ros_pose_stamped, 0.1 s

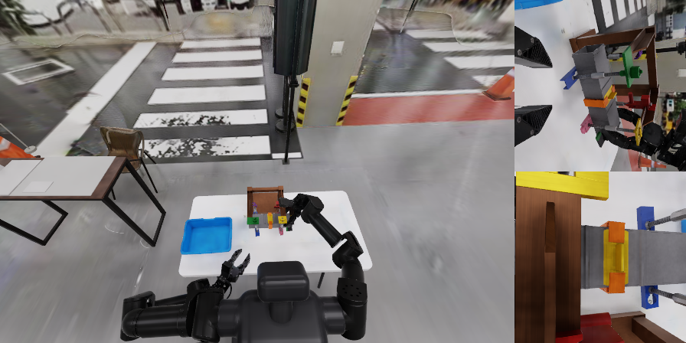R 548 -103 157, 0 40 -91, 100 0 0, 79. L 325 144 206, 81 -47 -34, -50 -87 0, 44. Camera -84 47 1376, 65 1 -76, -2 -100 -3
right_pose: {position: {x: 0.5478, y: -0.1032, z: 0.1572}, orientation: {x: -0.691, y: -0.693, z: -0.145, w: 0.147}}
right_gripper: {position: 0.0789}
left_pose: {position: {x: 0.3255, y: 0.1442, z: 0.2061}, orientation: {x: 0.792, y: -0.210, z: 0.554, w: 0.150}}
left_gripper: {position: 0.0436}

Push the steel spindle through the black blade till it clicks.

right_pose: {position: {x: 0.5477, y: -0.1032, z: 0.1571}, orientation: {x: -0.691, y: -0.692, z: -0.145, w: 0.147}}
right_gripper: {position: 0.0837}
left_pose: {position: {x: 0.3253, y: 0.1441, z: 0.2062}, orientation: {x: 0.792, y: -0.210, z: 0.554, w: 0.150}}
left_gripper: {position: 0.0444}
